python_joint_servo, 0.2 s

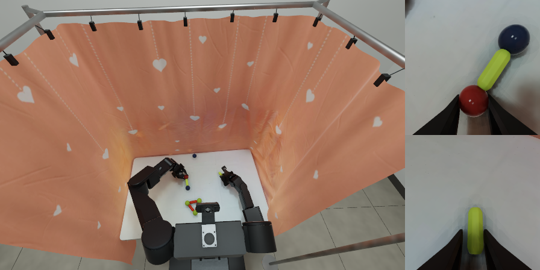R joints -13 14 11 -87 -20 26 51, 477 -136 13, 58 43 -69, 60 -80 0, 25. L joints 64 -29 -87 61 -34 -49 53, 476 141 26, -22 -60 -77, -65 68 -34, 33. Camera -117 26 1252, 63 -2 -78, -3 -100 -1
right.servo_j([-0.222, 0.251, 0.192, -1.518, -0.343, 0.457, 0.890])
right.gripper.move(0.025)
left.servo_j([1.121, -0.506, -1.527, 1.062, -0.593, -0.849, 0.931])
left.gripper.move(0.033)

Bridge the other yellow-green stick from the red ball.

right.servo_j([-0.221, 0.250, 0.192, -1.519, -0.336, 0.450, 0.892])
right.gripper.move(0.009)
left.gripper.move(0.026)
